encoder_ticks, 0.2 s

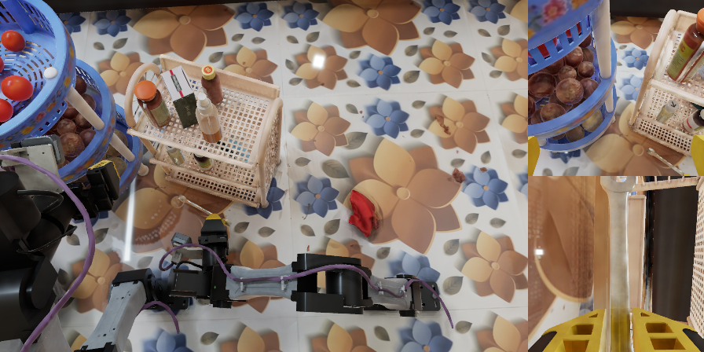R joints 88 132 88 -21 72 -22, 176 150 77, 95 9 -28, 29 -5 96, 12. L joints 8 54 102 -82 1 -1, 179 333 424, 83 10 -56, 13 -99 2, 93. Camera -26 23 987, 33 0 -94, 0 -100 0
3047,3552,3048,1814,2864,1797,12,2138,2660,3209,1114,2057,2040,93

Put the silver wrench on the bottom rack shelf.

3038,3551,3062,1824,2923,1816,0,2138,2660,3209,1114,2057,2040,93
